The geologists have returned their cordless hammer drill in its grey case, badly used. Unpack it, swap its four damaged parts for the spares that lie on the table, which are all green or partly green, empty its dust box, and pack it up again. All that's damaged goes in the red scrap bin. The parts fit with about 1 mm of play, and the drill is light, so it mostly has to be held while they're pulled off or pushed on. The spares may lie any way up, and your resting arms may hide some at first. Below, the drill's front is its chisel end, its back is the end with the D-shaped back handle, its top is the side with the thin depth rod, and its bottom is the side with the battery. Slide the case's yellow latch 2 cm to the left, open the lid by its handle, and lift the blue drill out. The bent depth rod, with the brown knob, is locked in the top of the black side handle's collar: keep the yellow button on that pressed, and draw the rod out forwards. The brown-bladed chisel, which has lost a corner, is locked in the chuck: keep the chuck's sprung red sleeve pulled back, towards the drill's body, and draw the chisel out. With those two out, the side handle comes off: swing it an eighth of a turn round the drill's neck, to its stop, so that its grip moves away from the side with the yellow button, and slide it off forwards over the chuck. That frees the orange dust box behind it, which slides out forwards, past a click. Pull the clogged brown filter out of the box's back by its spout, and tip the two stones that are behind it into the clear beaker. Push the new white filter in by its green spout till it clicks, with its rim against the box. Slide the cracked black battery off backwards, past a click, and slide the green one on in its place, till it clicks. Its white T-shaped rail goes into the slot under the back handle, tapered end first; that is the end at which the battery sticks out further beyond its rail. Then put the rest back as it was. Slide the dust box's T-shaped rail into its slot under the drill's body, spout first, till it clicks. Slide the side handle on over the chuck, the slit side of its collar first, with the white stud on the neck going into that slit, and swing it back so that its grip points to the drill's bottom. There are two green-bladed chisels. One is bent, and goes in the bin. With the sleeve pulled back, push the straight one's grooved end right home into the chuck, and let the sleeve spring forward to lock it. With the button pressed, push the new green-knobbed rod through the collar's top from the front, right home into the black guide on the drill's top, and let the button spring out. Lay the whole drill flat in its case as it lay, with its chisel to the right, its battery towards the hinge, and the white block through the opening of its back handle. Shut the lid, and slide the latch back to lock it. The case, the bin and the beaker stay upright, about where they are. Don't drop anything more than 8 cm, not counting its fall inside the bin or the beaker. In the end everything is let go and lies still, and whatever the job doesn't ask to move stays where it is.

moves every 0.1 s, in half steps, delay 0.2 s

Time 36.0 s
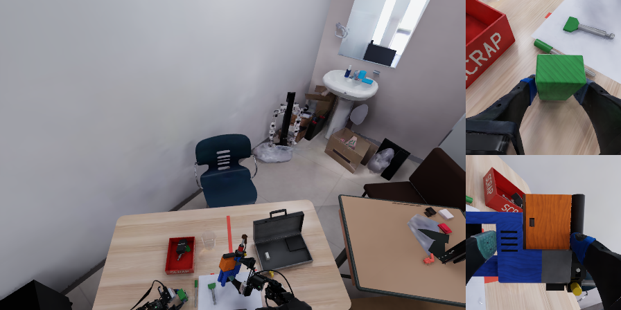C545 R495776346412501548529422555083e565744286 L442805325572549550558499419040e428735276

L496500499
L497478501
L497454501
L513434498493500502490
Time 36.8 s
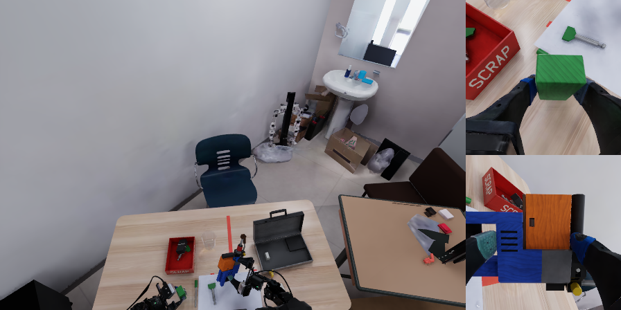C545 R495776346412501548529421554083e564745286 L442794325567557547559497419040e418722269

L565464488470506509490
L566480491469504511490
L566494493469504511490
L570518494466502512490
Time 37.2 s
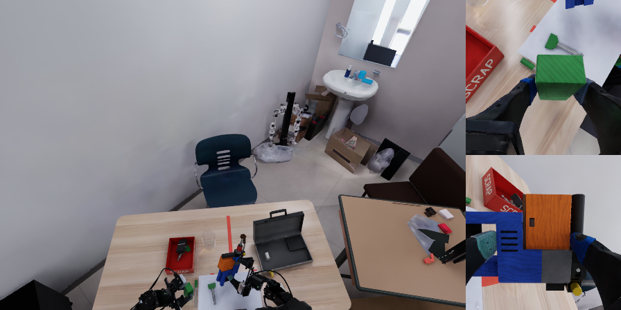C545 R494776346412501548529421554083e564745286 L452787324562572532557486419040e414713270

L576538494464502511490
L580538500468502508490
L580532513473502505490
L562518521484500503490
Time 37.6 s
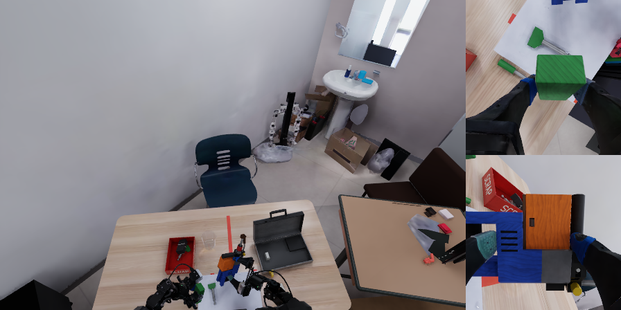C545 R494776346412501548529421554083e564745286 L466793323552585510558473423040e418722275

L551504524494500498490
L528500510
L515502499
L510504491
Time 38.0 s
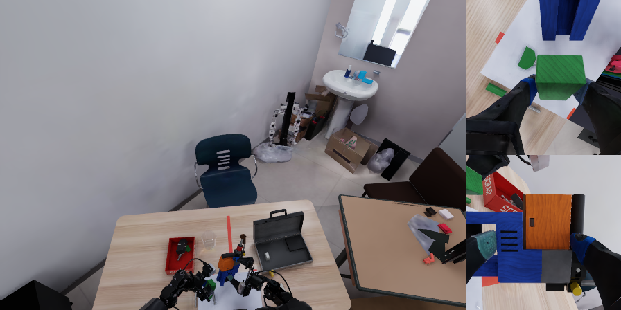C545 R494776346412501548529421554083e564745286 L474794329550586506558472424040e423730281

L510502491
L511502491
L510502491
L508500494
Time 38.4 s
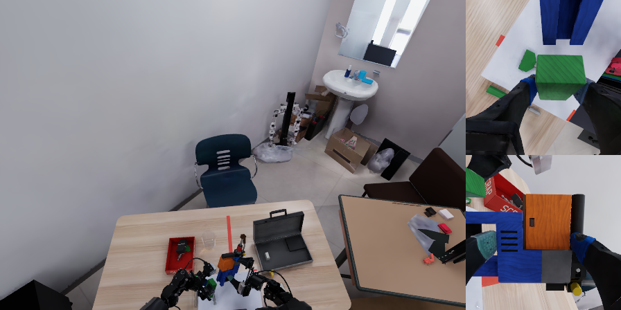C545 R494776346412501548529421554083e564745286 L474795328550586506559471424040e424730281

L504500499
hold
hold
hold
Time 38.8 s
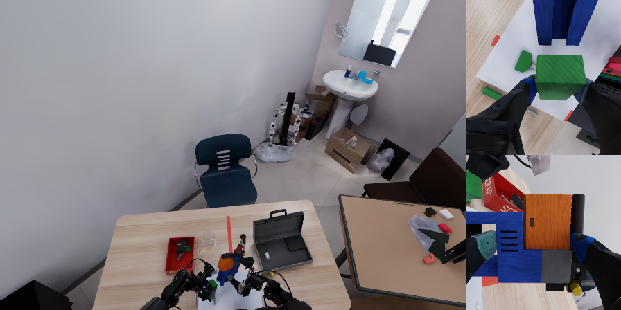C545 R494776346412501548529421554083e564745286 L475795328551586505558470424040e424731281

hold
L509506503498498499490
L516510508
L521512507497500497490
L516512508
L509508505
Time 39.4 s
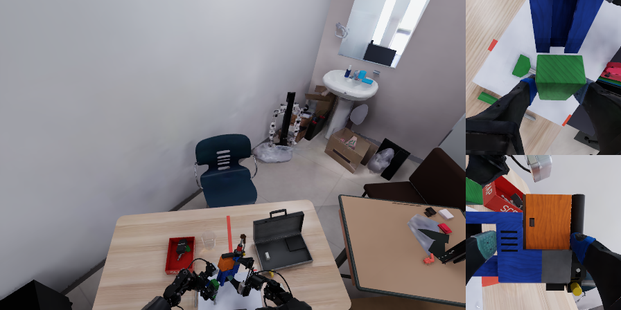C545 R494776346412501548529421554083e564745286 L477796328552585504559468426040e425732282

L504502501
hold
hold
L499496502
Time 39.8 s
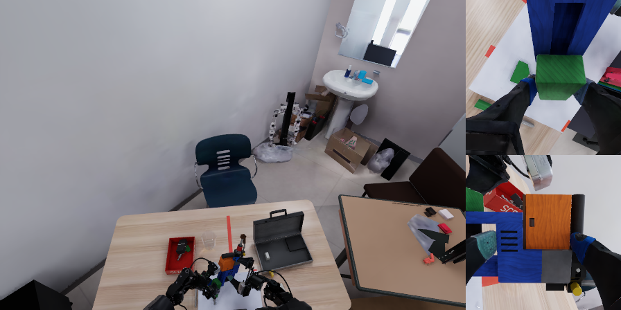C545 R494776346412501548529421554083e564745286 L479797329553585504559467426040e427734284

L502492507
L503490510
L506488508
L506488508
L506486508
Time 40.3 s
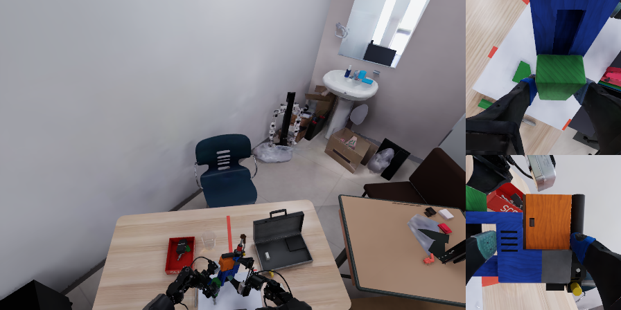C545 R494776346412501548529421554083e564745286 L479796330552586503559467426040e427733285

L508486509
L508486509
L506486508
L506486508
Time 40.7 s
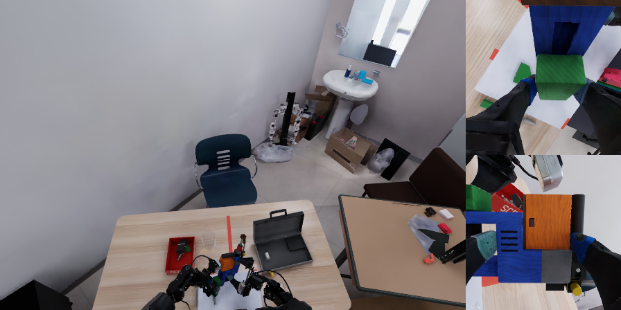C545 R494776346412501548529421554083e564745286 L480794331551586503558467426040e427733285

L505484510
L506484513
L508484513
L507484511
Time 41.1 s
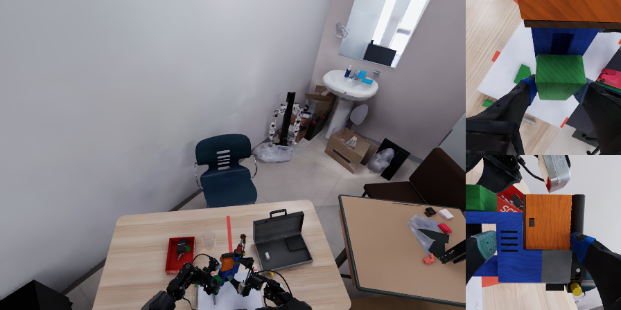C545 R494776346412501548529421554083e564745286 L480793332551586502558467426040e427733286

L506486508
L507486511
L507486511
L506488508
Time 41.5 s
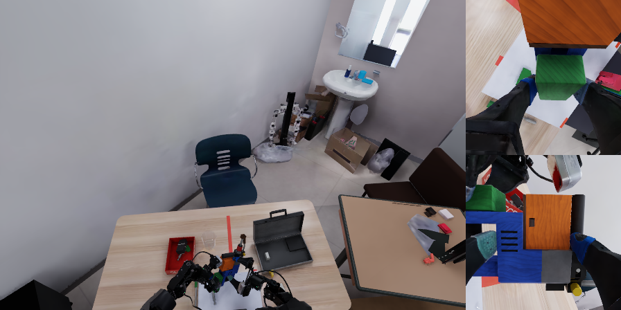C545 R494776346412501548529421554083e564745286 L481790334551586502558467426040e428733288

L502492505
L503496503
L501496503
L501496503
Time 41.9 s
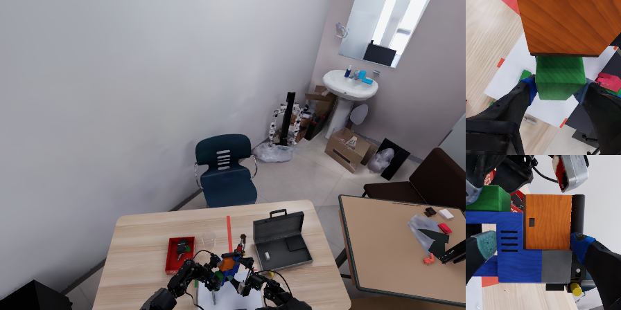C545 R494776346412501548529421554083e564745286 L482789335552586503558467426040e428733288

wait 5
R499504497 L504494506501498498490
R498508493499498497490 L509488510
R497512490 L512482515502498494490
R496514488497496497490 L513478517504500493490
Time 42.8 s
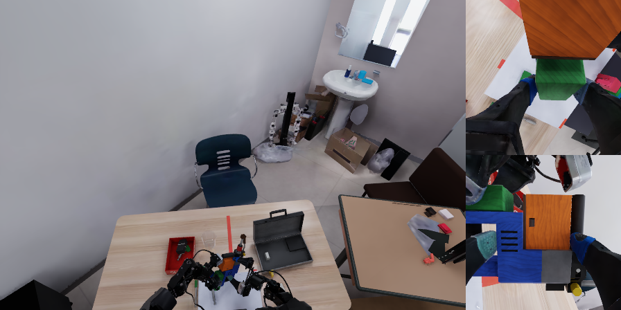C545 R494776346412501548529421554083e564745286 L482789335552585503559467426040e428733289

R496518486496496494490 L518476521505498491490
R494518485496494494490 L516478520506498494490
R496514488497496497490 L516476520504498493490
R496514488 L519468525504500493490
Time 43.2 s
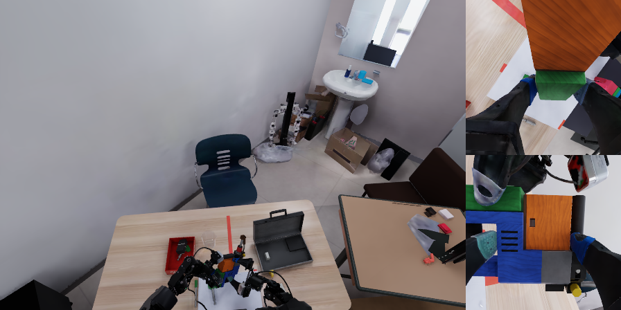C545 R494777346412502547528421554083e564745286 L483786337553585503559466426040e428733290

R500502500498500499490 L508484513503500497490
R503490510501504503490 L498500499500502500490
R504496508 L499502496
hold
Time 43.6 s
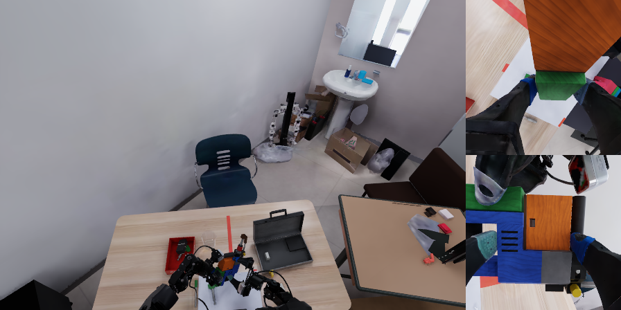C545 R494776347412500548529420553082e564745286 L483785338551586503559467426040e429733291

hold
hold
R518492510 L500500500501500498523
R533486520503502499490 L500500500500500500523
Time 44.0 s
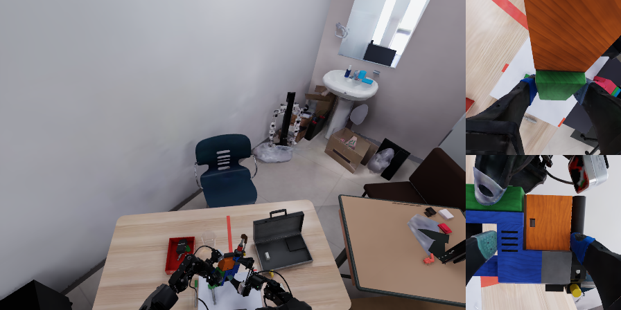C545 R495776347412500548529421553082e565744286 L483785338552586503559467426040e429733291

R560470535508506496490 L498500499501500503516
R574456549511508498490 L496500499
R574452544513508498490 L486484497
R565458533512506496490 L475470498
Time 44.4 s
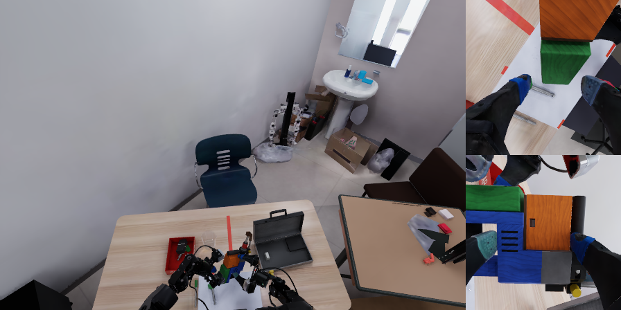C545 R505773352414503551527418551082e570742286 L484784338553585503558467426061e428732291

R546472490516508491490 L480450495503502499500
R532482456519512487490 L489438496508504496500
R497504427515508486490 L521428488515514493500
R471514418512506489490 L546422484521520488500
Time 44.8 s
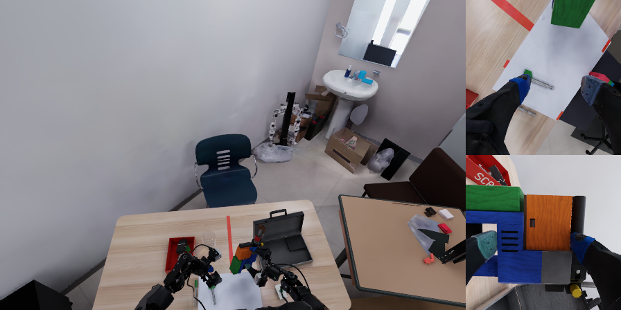C545 R516768352418504557524411540082e576738283 L481776337554584503556467424061e425729290

R459512421513506494490 L560422478522524486500
R456516417510504495490 L555428481523520489500
R466510438507504498490 L549462487516514491500
R476504458504504499490e480508459 L546492495511510493500
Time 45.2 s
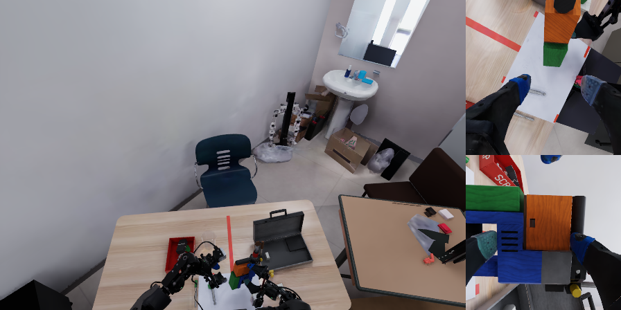C545 R509773335420508560515407532082e578736273 L490761333562579507543474413061e424728290

R490496486506504502490e481506470 L538514500505504498500e527530507
R496492499 L532522500e526528505
R501492504 L515520499
R501496503 L504510499
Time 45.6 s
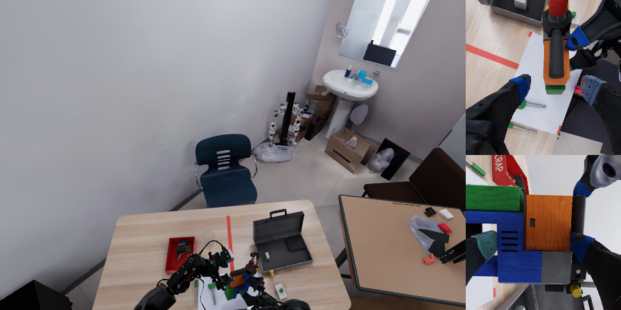C545 R506774330421507561515406531082e575737267 L498761333564576509537479410061e426730291

R499496502 L501504498
R499496502
R500496500
hold
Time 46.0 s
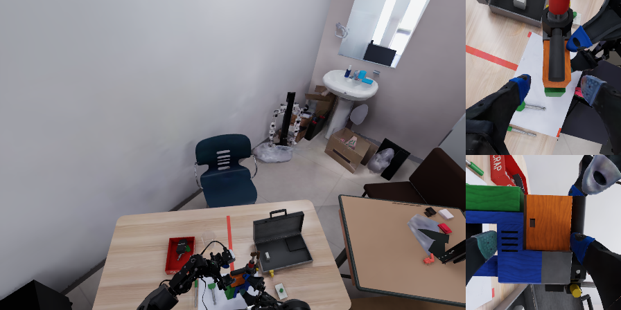C545 R506774330421506561516406530082e575737267 L498762334564576509538479410061e428731291

hold
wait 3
L510512497497500497500
L516522497496502494500
L523532495495502496500
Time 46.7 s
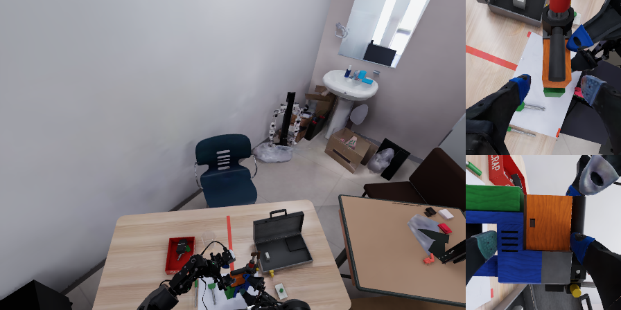C545 R506773330421506561516406530082e575737267 L499763334564576509539478411061e428732291

L525532500
L530532500
L529532501
L525528500
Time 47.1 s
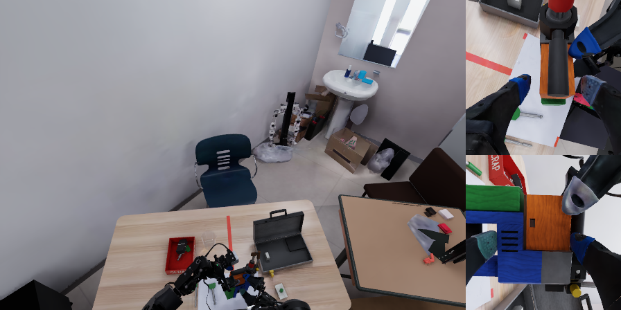C545 R506773330421506561516406530082e575737267 L503769334566575507538476411061e432735292

L521524501
L510512501501500498460
L504504499501500498460
L500500500500500500472
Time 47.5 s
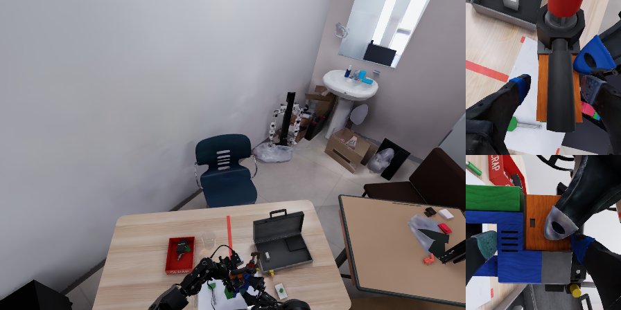C545 R506773330421506561516406530082e575737267 L507774334566575507538475411048e435738292

L500500500500502500483
L500500500500502500483
L498500499500500500483
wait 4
R500500500500500500514
R500500500500500500513
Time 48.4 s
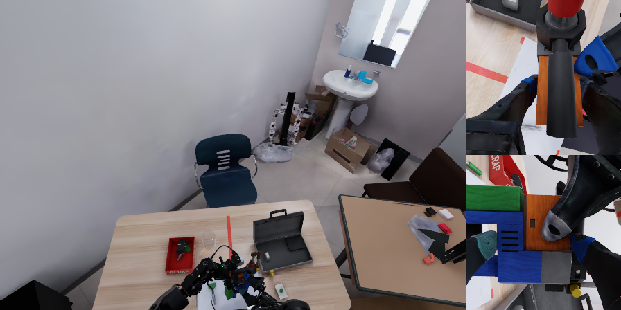C545 R506774330421506561516406530082e575737267 L508774334566575507538475411038e435738292

R500500500500500500510
R502504501
R519502487 L502496501
R534502476e510482470
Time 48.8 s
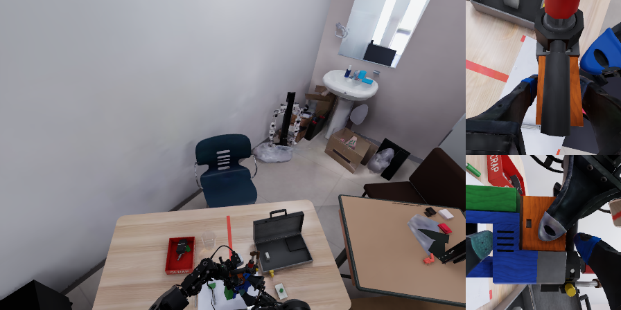C545 R506773330421505561517406529093e575737266 L507774334565575507538475411038e435738292

R553498469487498500500e526466469
R563498469476496502500 L497502503
R565492478458488505500 L497502503
R559498482439480505500 L508492503
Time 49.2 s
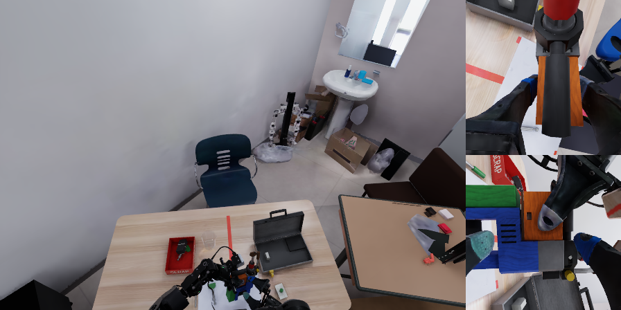C545 R515770326420505560520408534094e580731264 L506776333564577506538475411038e435738292

R557494488434476507460 L509490503
R559494488434476509460 L507492504
R561494487432478506468 L505494504
R565494490432478506487 L503496503
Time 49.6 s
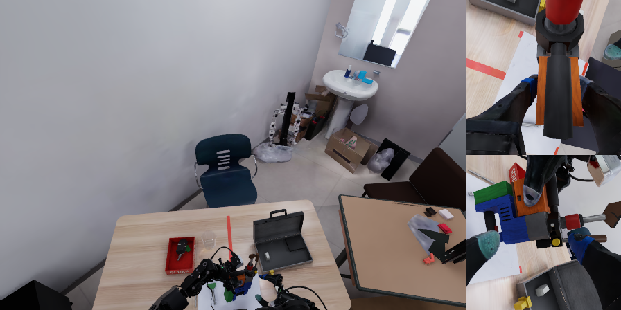C545 R524768325413519545519429567071e589721269 L507776333564576505538474411038e435738292

R566496491432478506500 L506502494510506495490
R570496494433482505500 L513504486518512491490
R561498494442484503500 L518512466524522487490
R554498497451488502500 L521518457526530486490
